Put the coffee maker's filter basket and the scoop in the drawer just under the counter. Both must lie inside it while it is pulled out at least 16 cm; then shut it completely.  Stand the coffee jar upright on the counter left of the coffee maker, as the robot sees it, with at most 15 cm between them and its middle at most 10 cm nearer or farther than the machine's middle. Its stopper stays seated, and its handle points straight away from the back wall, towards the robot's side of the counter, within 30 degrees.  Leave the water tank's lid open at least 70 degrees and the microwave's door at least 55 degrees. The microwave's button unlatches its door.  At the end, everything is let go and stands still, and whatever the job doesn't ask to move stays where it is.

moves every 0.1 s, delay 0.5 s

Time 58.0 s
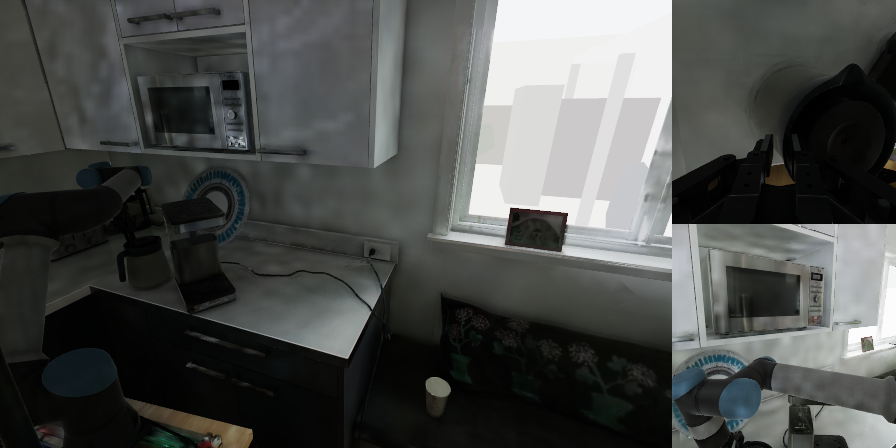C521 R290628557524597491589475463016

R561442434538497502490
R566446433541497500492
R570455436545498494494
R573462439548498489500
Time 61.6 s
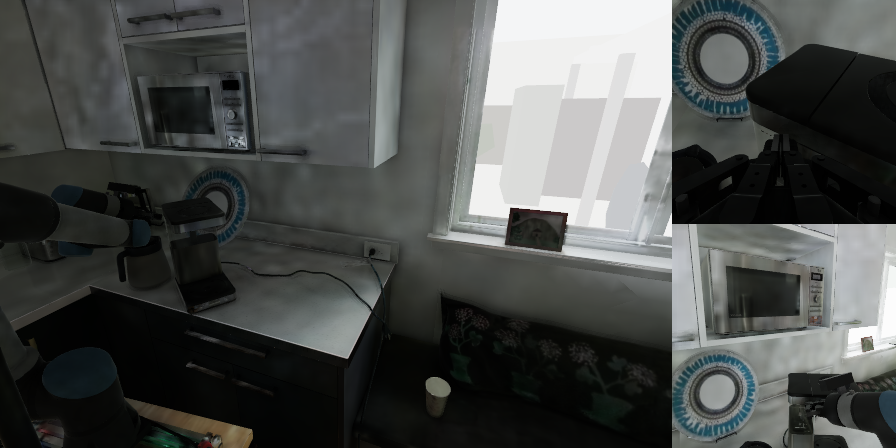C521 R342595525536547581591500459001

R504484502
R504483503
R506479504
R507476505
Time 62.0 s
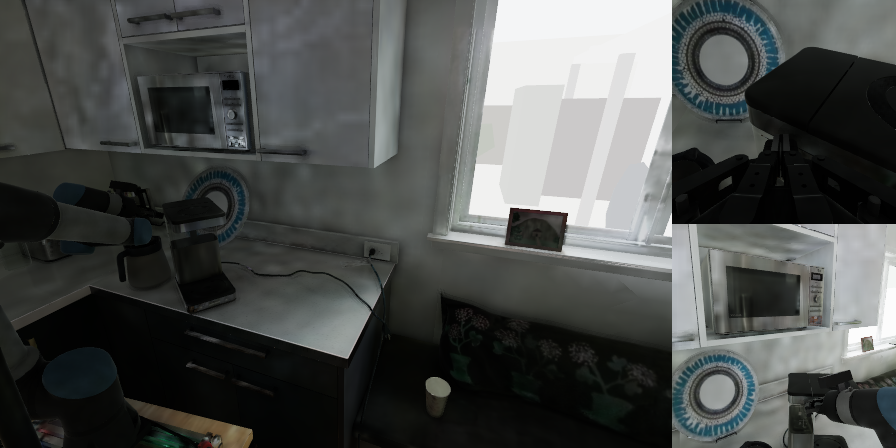C521 R343593525536547581591500459001

R507470507
R507465510
R502463515
R496463520
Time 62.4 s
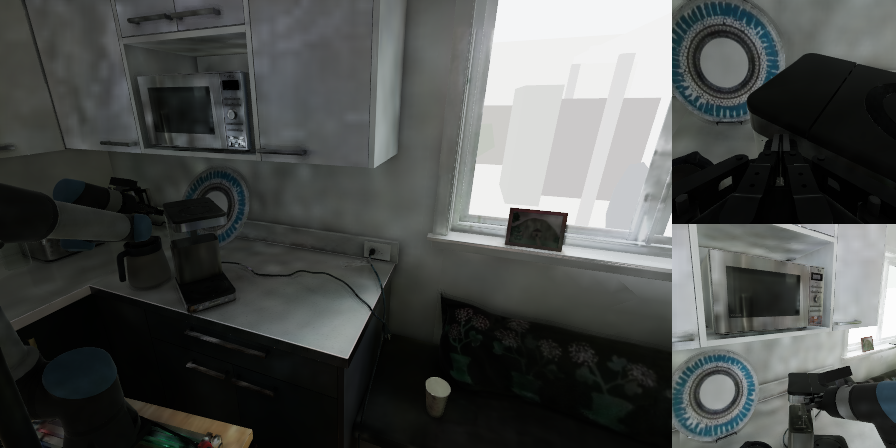C521 R343590526536547581591500459001

R490468524
R485474528
R487482522
R491489515
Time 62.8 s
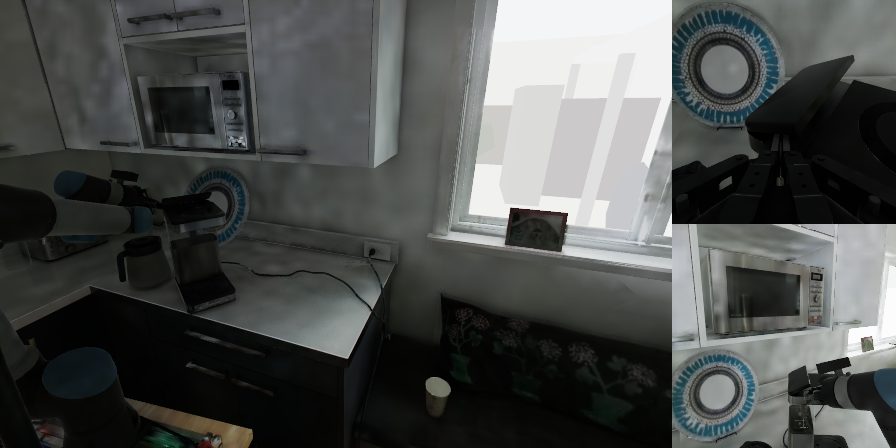C521 R344584528536547581591500459001

R495494509
R497497504
R499499502
hold
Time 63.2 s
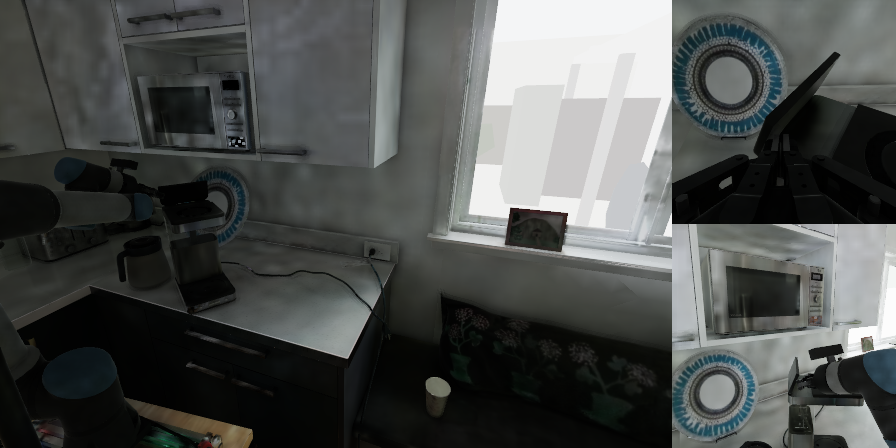C521 R342576534536547581591500459001

hold
hold
hold
R498493485
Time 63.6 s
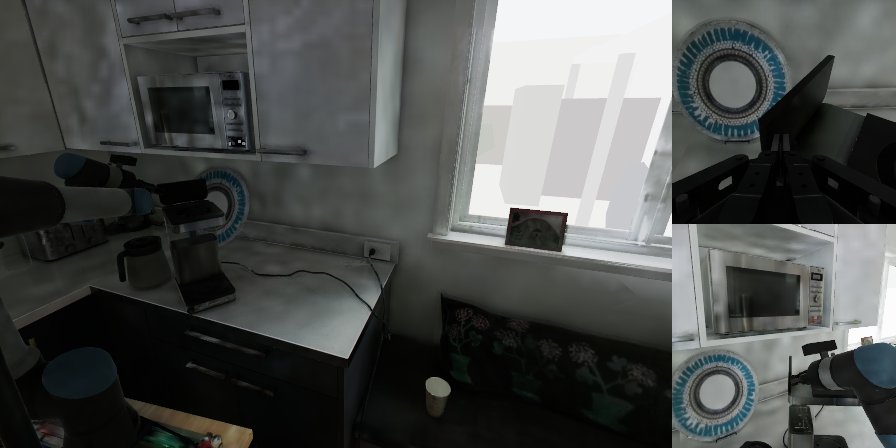C521 R341575536536546581591500459001

R496485469
R507470465497491492499
R518458465495483484499
R532449475493474476499
R543444485492468471499
R550444493492464467499
R554444498493463465499
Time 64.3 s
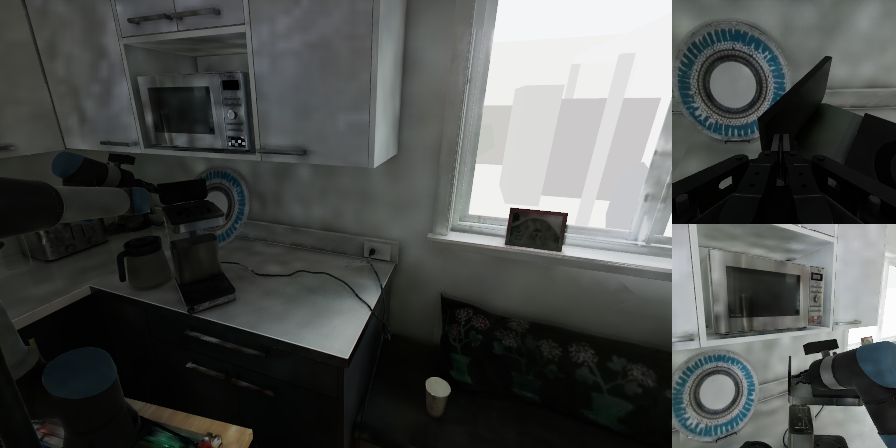C521 R340573534536546581591500459001

R557447502495462463499
R558451504497462463499
R560456507500462462499
R561460509502462462499
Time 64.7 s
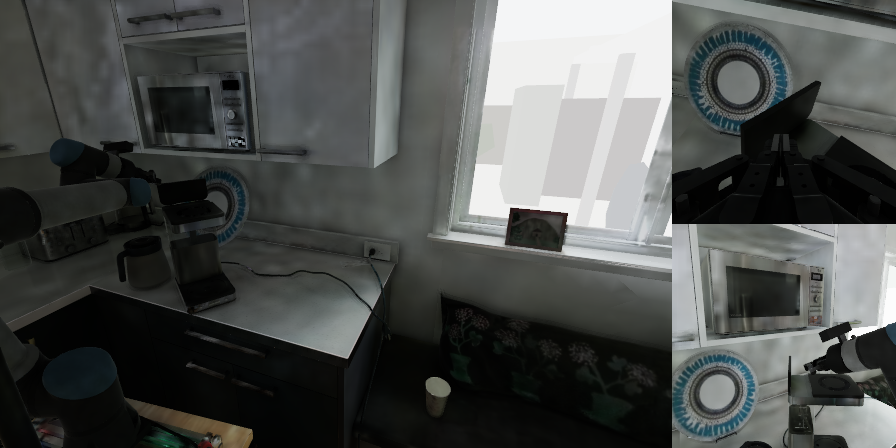C521 R348561528527546585596479481001

R563466510504463461499
R564470512505463461499
R565474513506463461499
R565477515507463462499
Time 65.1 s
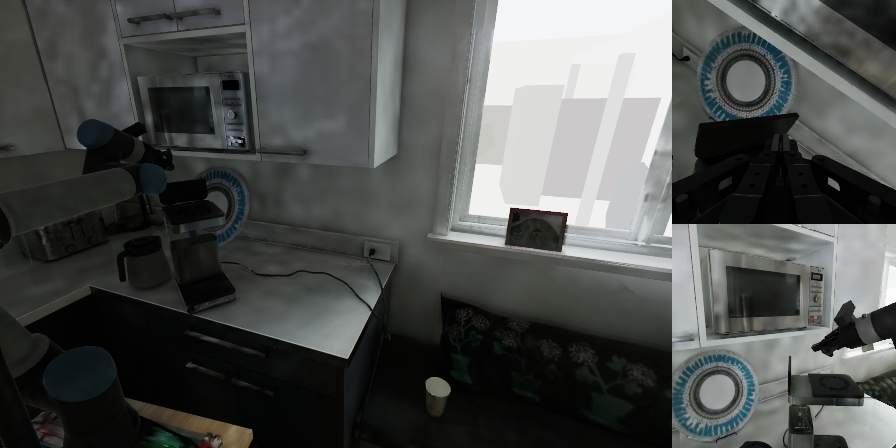C521 R360550529514545588589454509001

R566479515508463462499
R566480516508463462499
R567481518509464463499
R567482520509464464499
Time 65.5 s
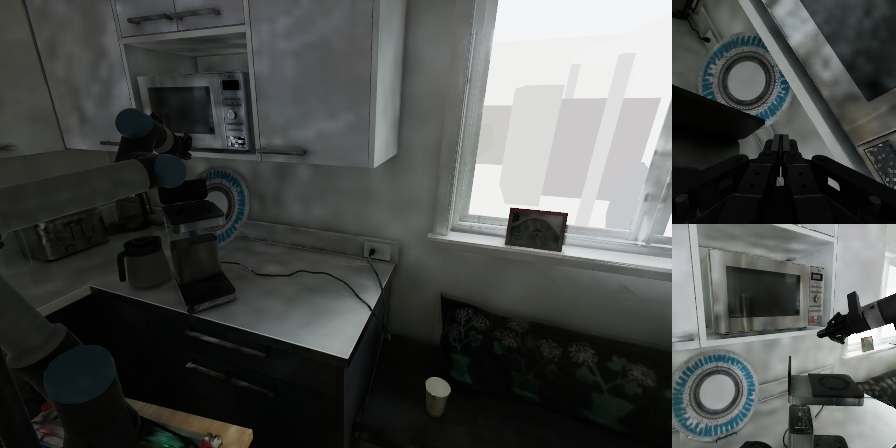C521 R377541532497541591559427534001

R557486526507472472499
R547489532505480480499
R533493529503488488499
R522496526502494494499
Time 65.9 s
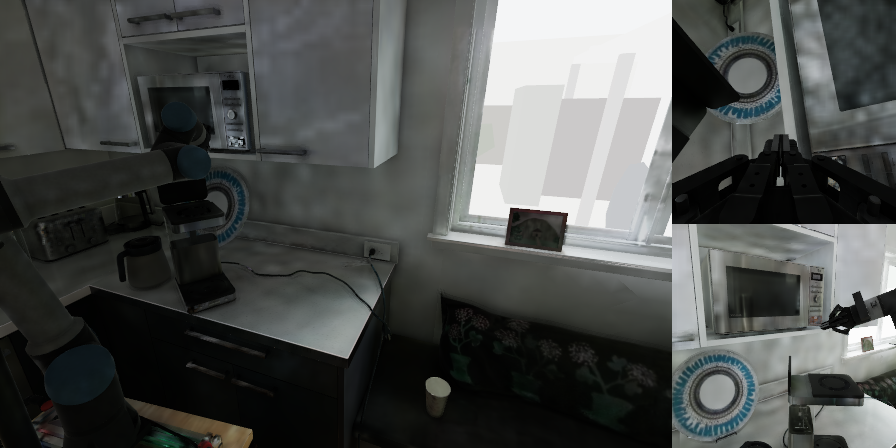C521 R392537536481540590520412543001

R513498518501497497499
R507499511
R503500506
R501500503
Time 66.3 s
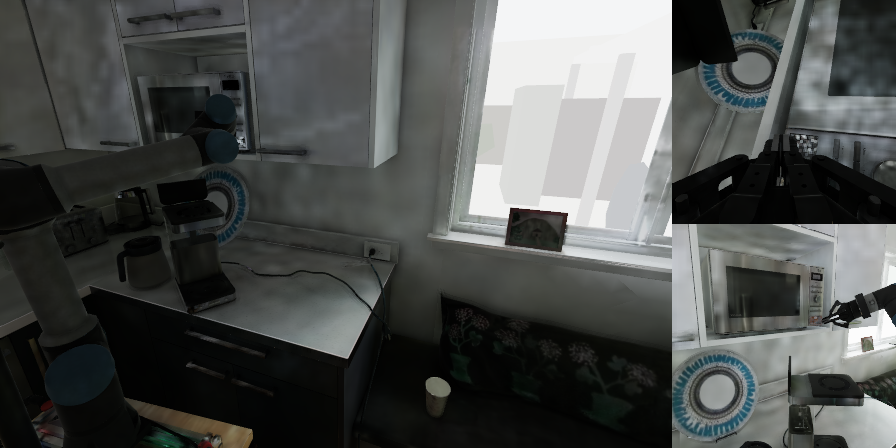C521 R406533542471541587490409539001

hold
hold
hold
hold
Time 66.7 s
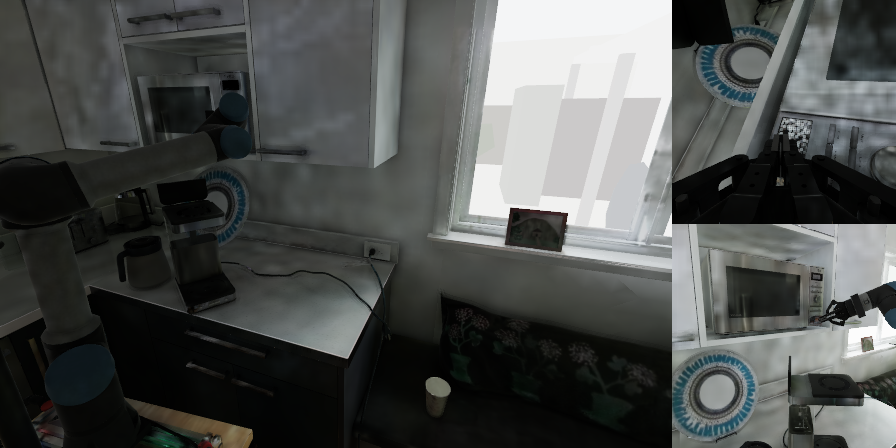C521 R409533547469541586487409539001

hold
R500500500
R501500501
hold
R501500502
R501500503
R501500503
R501500503
R502500503
R502500503
R502500503
R502500503
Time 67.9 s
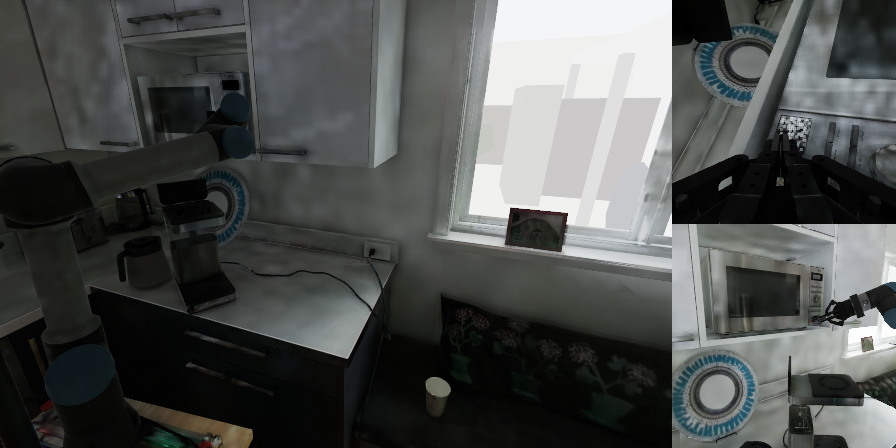C521 R409533548469540586487409538001

R502500503
R502500503
R502500504
R500500500
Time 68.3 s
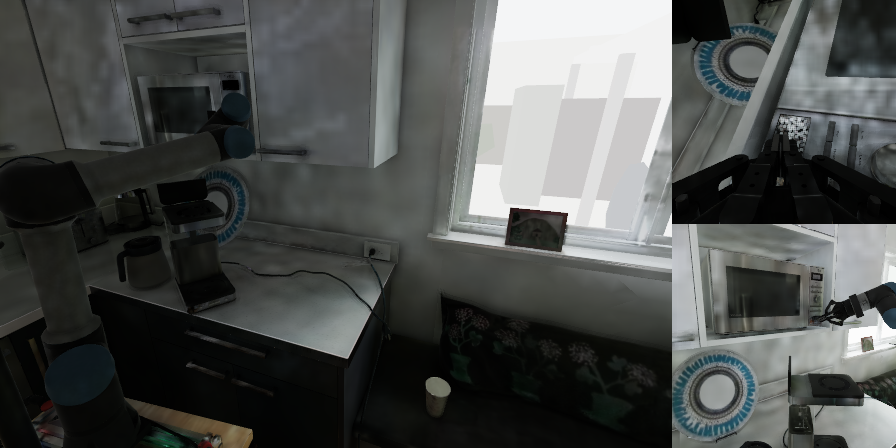C521 R409533548469540586486409538001

hold
R500500499
R500500498
R499500497
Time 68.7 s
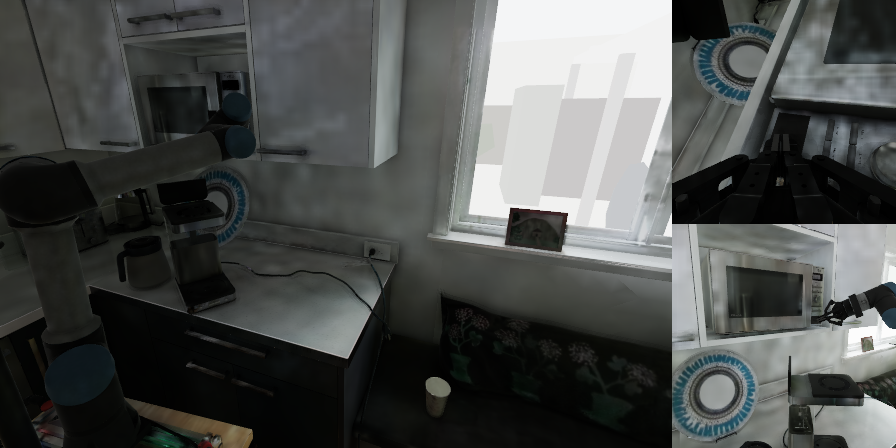C521 R410533549469540586486409538001

R499500496
R499500496
R499500497
R500500497
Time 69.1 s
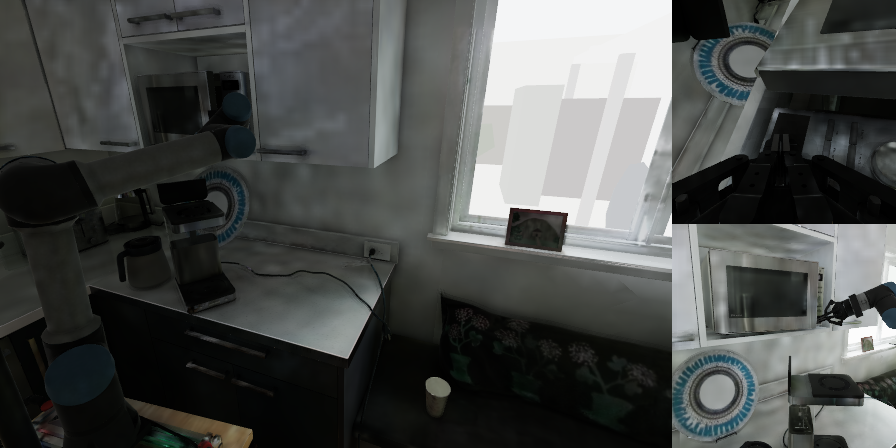C521 R410533549469540586487409538001

R500500498
hold
hold
hold
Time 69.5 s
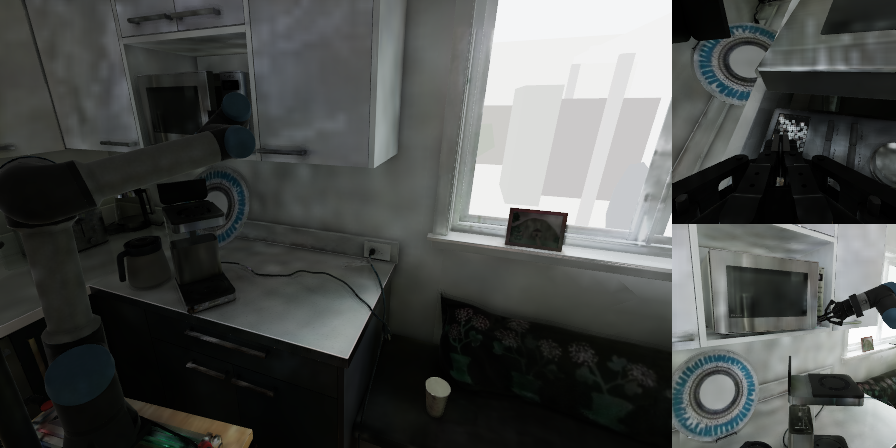C521 R409533548469540586486409538001

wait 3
R494500498500497500499
R488499496500494500499
R481498500500488500499
R475496504500482500499
R474495508500484500499
R476496510500487500499
R479497507500491500499
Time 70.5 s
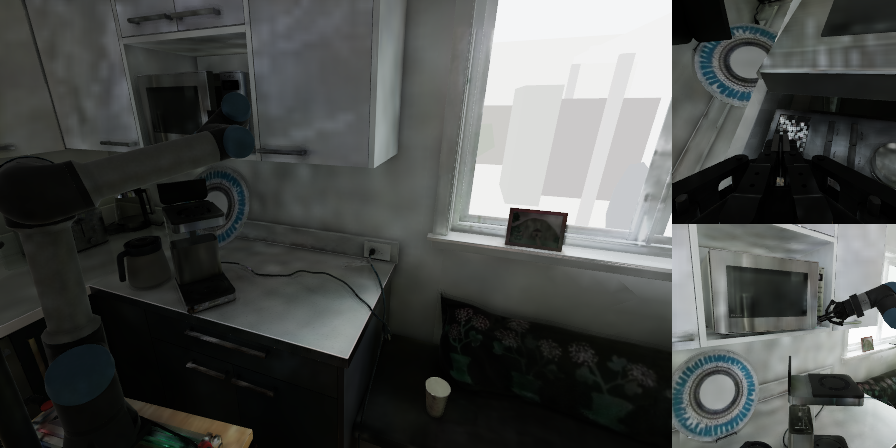C521 R409533547468541586486409538001

R481499503500494500499
R483500498500495500499
R484500494500496500499
R481500487500494500499
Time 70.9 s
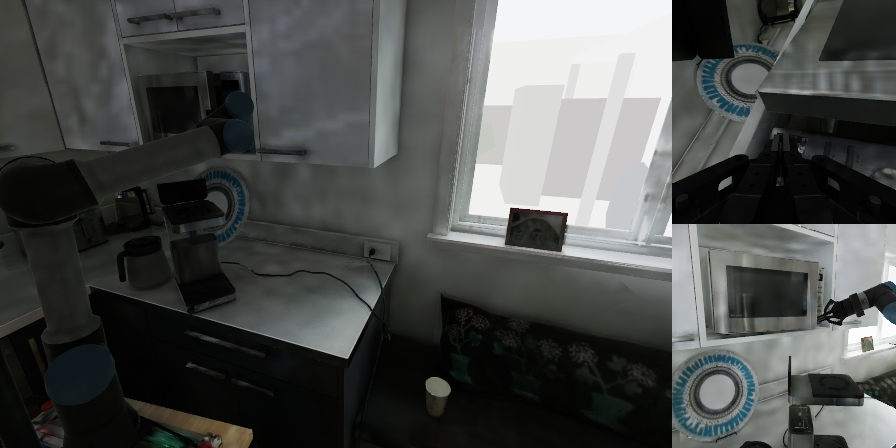C521 R403532548458541581482409536001

R500500500500500500499
R500500500
R507499501
R510499505
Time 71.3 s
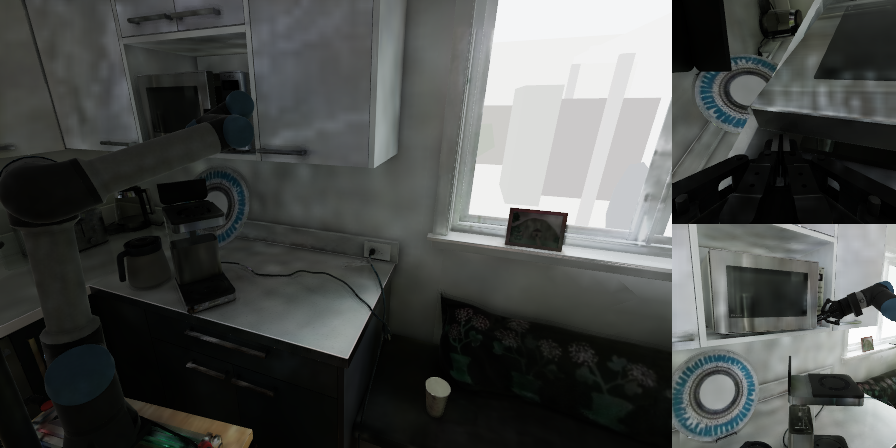C521 R400532549455541579480409536001

R509500505
R507500505
R504500504
R503500503
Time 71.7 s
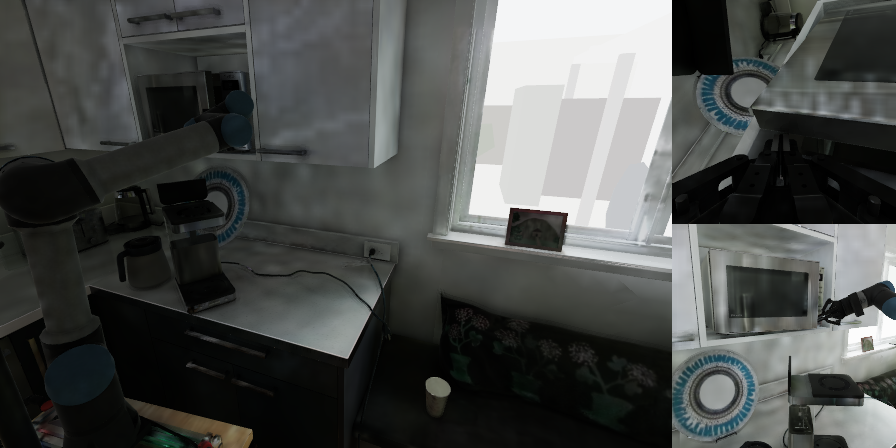C521 R399531547454541579480409536001

R502500502
R502500502
R501501501
hold
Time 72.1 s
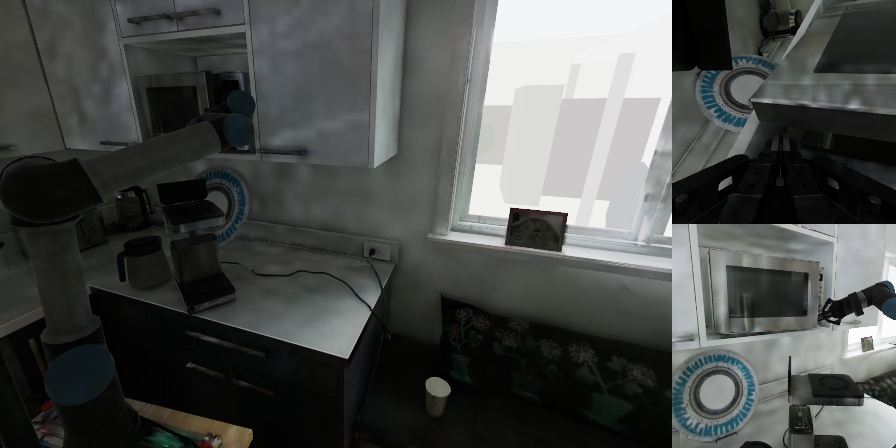C521 R401531548455541579480409536001

hold
hold
hold
R499500501
